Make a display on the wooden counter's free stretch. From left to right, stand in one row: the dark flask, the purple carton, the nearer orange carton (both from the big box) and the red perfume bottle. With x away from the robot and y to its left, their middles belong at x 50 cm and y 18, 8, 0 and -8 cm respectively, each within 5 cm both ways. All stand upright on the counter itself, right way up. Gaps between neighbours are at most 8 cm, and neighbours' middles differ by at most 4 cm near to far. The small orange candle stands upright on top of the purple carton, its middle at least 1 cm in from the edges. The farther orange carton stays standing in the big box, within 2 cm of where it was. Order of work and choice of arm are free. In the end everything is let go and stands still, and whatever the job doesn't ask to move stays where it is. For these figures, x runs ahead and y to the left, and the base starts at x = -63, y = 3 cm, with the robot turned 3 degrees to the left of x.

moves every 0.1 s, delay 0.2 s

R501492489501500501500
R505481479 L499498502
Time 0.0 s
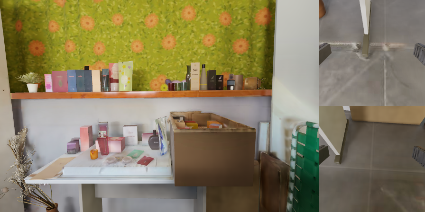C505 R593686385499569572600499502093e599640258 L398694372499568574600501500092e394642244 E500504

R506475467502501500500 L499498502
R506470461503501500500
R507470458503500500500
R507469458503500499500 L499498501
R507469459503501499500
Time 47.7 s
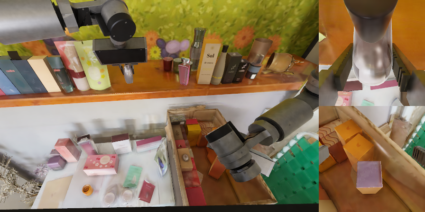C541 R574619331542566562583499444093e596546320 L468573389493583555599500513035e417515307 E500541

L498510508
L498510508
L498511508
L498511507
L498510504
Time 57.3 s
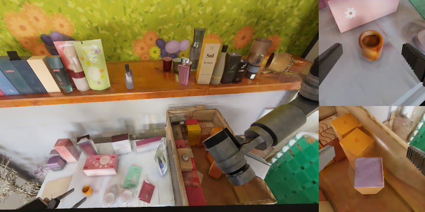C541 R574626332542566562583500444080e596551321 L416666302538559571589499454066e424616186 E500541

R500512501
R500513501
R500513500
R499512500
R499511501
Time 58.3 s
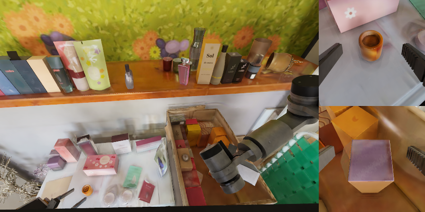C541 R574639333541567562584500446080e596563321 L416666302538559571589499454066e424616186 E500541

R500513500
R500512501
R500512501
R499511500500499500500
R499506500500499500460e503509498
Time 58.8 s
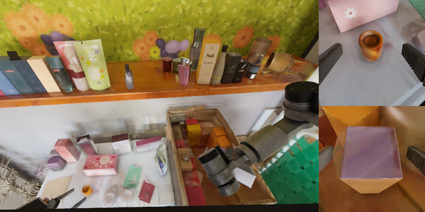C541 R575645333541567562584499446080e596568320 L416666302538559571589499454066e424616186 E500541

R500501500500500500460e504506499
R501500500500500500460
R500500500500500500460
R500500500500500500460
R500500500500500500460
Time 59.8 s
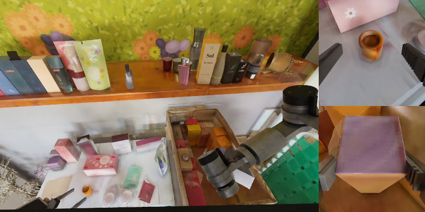C541 R574645332540567562584499446050e597568320 L416666302538559571589499454066e424616186 E500541

R500446501
R500444501
R500444501
R501445501
R501454501
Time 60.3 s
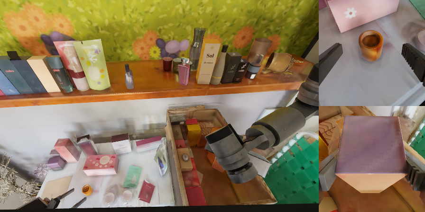C541 R572616332540567562584499446050e598552320 L416666302538559571589499454066e424616186 E500541

R500463501
R500480501
R501494501
hold
hold
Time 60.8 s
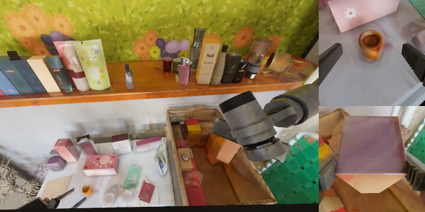C541 R572602332540567562584500446050e599541319 L416666302538559571589499454066e424616186 E500541

hold
R491493505500497500490
R482486511500493500490
R471477518501489501490
R463471523501486501490
R460467526501485500490
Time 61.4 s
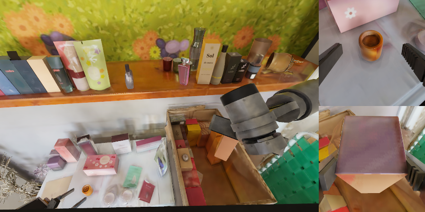C541 R566596336533568566590499455050e599537318 L416666302538559571589499454066e424616186 E500541

R459467526500485500490
R459467526500485501490
R459467526501485501490
R459467526501485501490
R459467525500485501490
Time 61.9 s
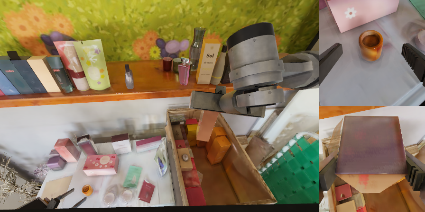C541 R544580350513568573599499483050e599527315 L416666302538559571589499454066e424616186 E500541

R460467526500485501490
R460467526500485501490
R460466526501485501490
R460467527501485501490
R461467528500485500490
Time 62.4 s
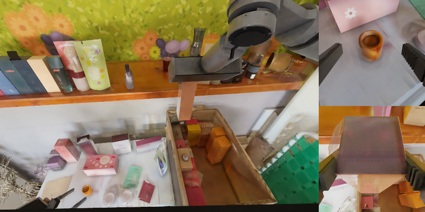C541 R522563364491568573599500512050e596523313 L416666302538559571589499454066e424616186 E500541

R461467528500485500490
R463466529500485501490
R465466530500485501490
R473471528500488501490
R479476524500490501490
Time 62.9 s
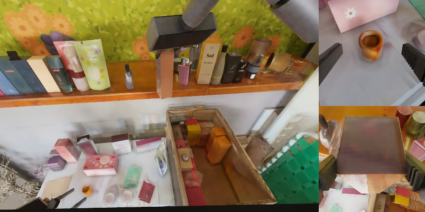C541 R502545379470568567591500540050e587521312 L416666302538559571589499454066e424616186 E500541

R486485517500493501490
R491492512500496501490
R493497511500497500490
R492499511500497500490
R493502510
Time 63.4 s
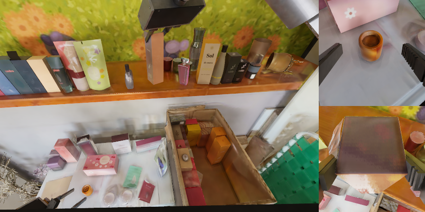C541 R496539388462567564586500551050e579519310 L416666301538559571589499454066e424616186 E500541

R494504510500498501490
R495507509
R496509508
R496510508
R496511507
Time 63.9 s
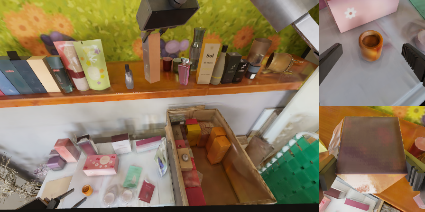C541 R493541394460567562585501553050e575521310 L416666301538559571589499454066e424616186 E500541

R497511507
R497511507
R497511507
R497511507
R497510507
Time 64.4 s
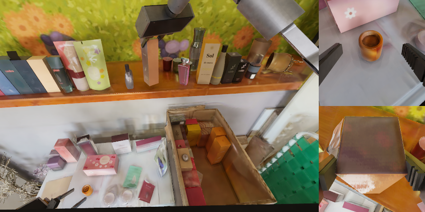C541 R491547397460567562584501554050e573524311 L416666301538559571589499454066e424616186 E500541

R497511506
R498510504
R499509502
R499506501
R499504500
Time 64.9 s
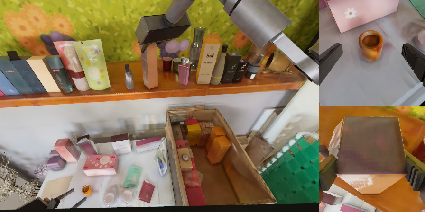C541 R490553400460567562584501554050e572527312 L416666301538559571589499454066e424616186 E500541

R500502500499500500519
R500501500499500500519
R501500500500500500516
hold
hold
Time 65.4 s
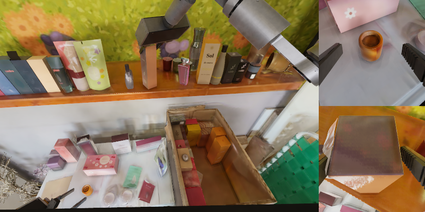C541 R490553400459567562584501554066e573527313 L416666301538559571589499454066e424616186 E500541

hold
hold
R504491493
R508481487
R515471479
R519465471
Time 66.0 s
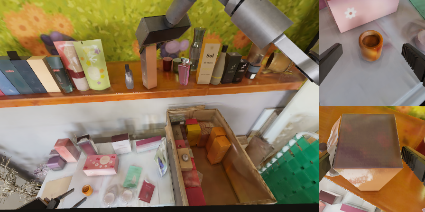C541 R491550398460567562584501554067e576526313 L416666301538559571589499454066e424616186 E500541

R522466467500500500525
R523469466500500500525
R519475472501500500516
R515480478
R508490489
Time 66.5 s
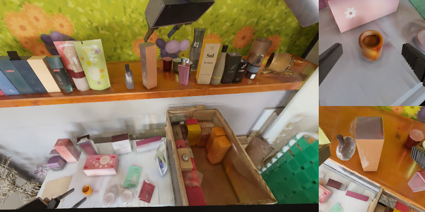C541 R501535383460567562584501554091e586519311 L416666302538559571589499454066e424616186 E500541

R502497498
hold
hold
R502502501499501500500e500500500
R508509504499502499500e504505503
R516518508500504499500e512512507
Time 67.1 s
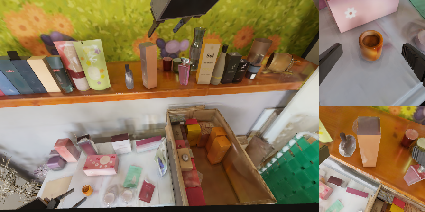C541 R504531379460567563585501553092e592518311 L416666302538559571589499454066e424616186 E500541

R525529512499506499500e519519510
R533538514499507499500e525526511
R539547514499508499500e530532511
R544555512499509498500e533536510
R546560507499510498500e534539506
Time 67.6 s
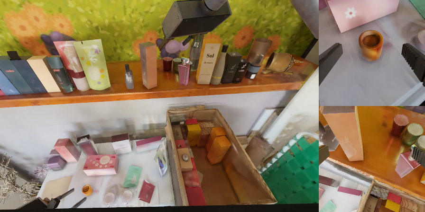C541 R517548384468569565590500544092e601529315 L416666302538559571589499454066e424616186 E500541

R549566501499510498500e538543503
R551570495499509498500e540546498
R550569487499509498500e540545493
R548568479499509498500e538543488
R546567471499507498500e539542482
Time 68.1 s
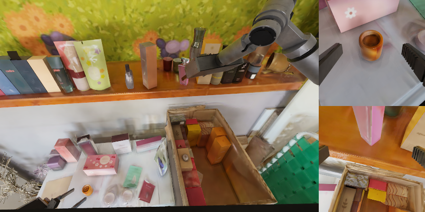C541 R543583383482571569596498527092e621550315 L416666302538559571589499454066e424616186 E500541

R543563464499506499500e538539478
R539557459499505500500e535535475
R534550456498504500500e532530473
R529541456498504501500e527523474
R524534456498503501500e524519475
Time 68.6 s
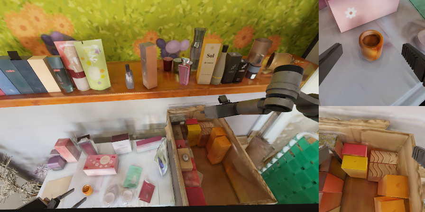C541 R564615364490572569599497517092e639569305 L417666302538559571589499454066e424616186 E500541

R519526460e520514477
R515519467499501501500e517510480
R511513475e512506485
R506507486499501501500e507503491
R502502495e503501496
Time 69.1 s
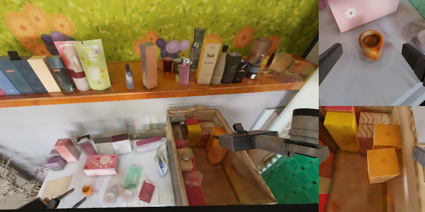C541 R573627346491573567599499514092e649577295 L417666302538559571589499454066e424616186 E500541

hold
hold
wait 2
R500504504500500498500
R499508508501501496500
R498509509501502495500
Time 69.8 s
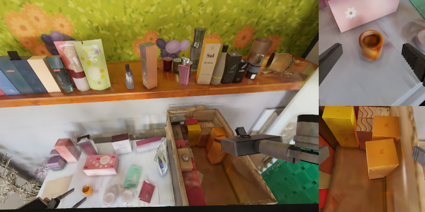C541 R574628344492574567599499513092e649578294 L417666302538559571589499454066e424616186 E500541

R497509509500502495500
R497508509500501495500
R497507508501501495500e487500511
R498505505501501497500e491497508
R499504505500500498500
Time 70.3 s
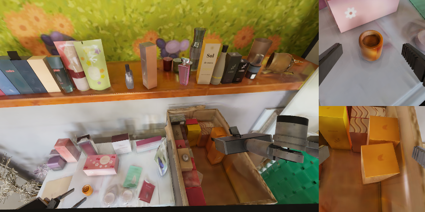C541 R574633348500573568599490510092e643582298 L417666302538559571589499454066e424616186 E500541

R499506505500500498500
R499505505500501498500
R499505504
R500505504
R501505503500500499500
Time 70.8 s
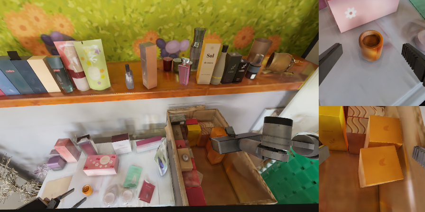C542 R574636348504573568599486509092e640582298 L417666298537559571589499454066e425615182 E500541

R501504502
R500504502
R500504502
R500504502
R501503502
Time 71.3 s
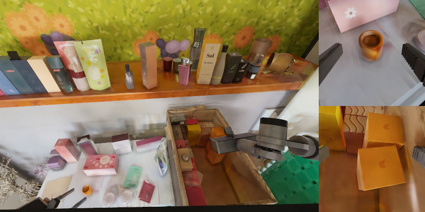C542 R574638349505573568599485508092e639583298 L417666298537559571589499454066e425615182 E500541

R501503502
R500503501
R500502501
R500503502501500499500
R501503502
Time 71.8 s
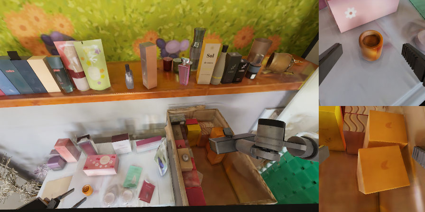C542 R574640350505573568599485509092e639584297 L417666298537559571589499454066e425615182 E500541

R500503502e501497501
R500503502
R501503502
hold
hold
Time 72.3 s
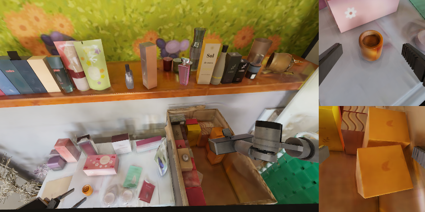C542 R574642351505572569598485509092e639584298 L417666298537559571589499454066e425615182 E500541

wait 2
R500501500
R500502500
R500503500
R500503500
R500503500
R500504500
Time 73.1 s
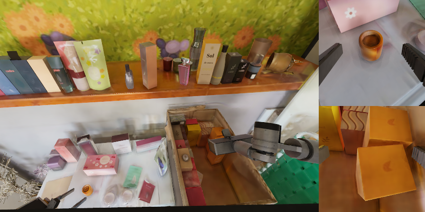C542 R574643351505572569598484509092e639585297 L417666298537559571589499454066e425615182 E500541

R500504500
R500503500
R500503500
R499503499
R499503499
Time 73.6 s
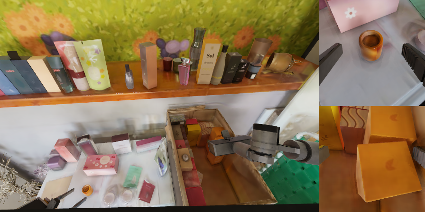C542 R574645351505572569598485509092e639586297 L417666298537559571589499454066e425615182 E500541

R499502500
R499502499
R499503499500500501500
R499503499
R499502499
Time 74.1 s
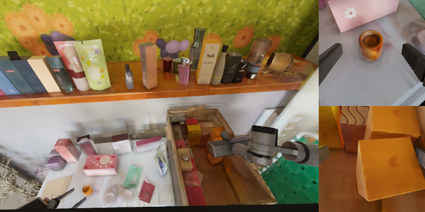C542 R574646351505572569598485509092e639587296 L417666298537559571589499454066e425615182 E500541

R499502499
R498503499
R498503499499500501500
R499502499
hold
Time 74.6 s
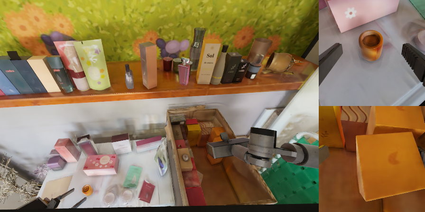C542 R573648351505572569599485509092e639588296 L417666298537559571589499454066e425615182 E500541

hold
hold
hold
R500500500500500500460
R500499501500500500460
R500499500500500500460
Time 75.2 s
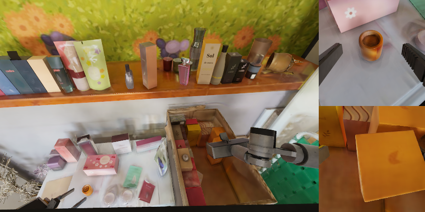C542 R573648350504573568599486509082e639588296 L417666298537559571589499454066e425615182 E500541

R500500500500500500460
R500500500500500500460
R500499500500500500460
R500499500501499500460
R500500500501500500460
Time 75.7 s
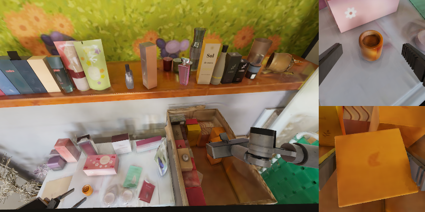C542 R573648350504573568599486509058e639588296 L417666298537559571589499454066e425615182 E500541

R500490497500500501490
R500480494
R501465496499500504490
R500453499500500507490
R500447501500500507490
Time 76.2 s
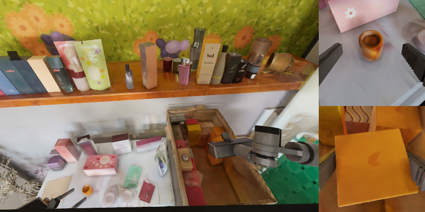C542 R573641348502574567599490509058e641583296 L417666298537559571589499454066e425615182 E500541

R501447501500500507490
R501446502500500505490
R501446501
R500445501
R499446501
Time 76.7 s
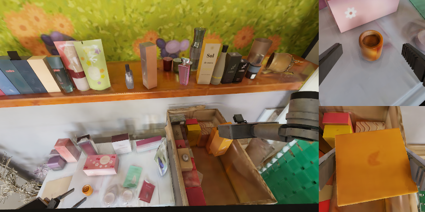C542 R573616348495575566600499508058e646569298 L417666298537559571589499454066e425615182 E500541

R499456501
R499464501e499473502
R500481501e501483500
R500494501
hold
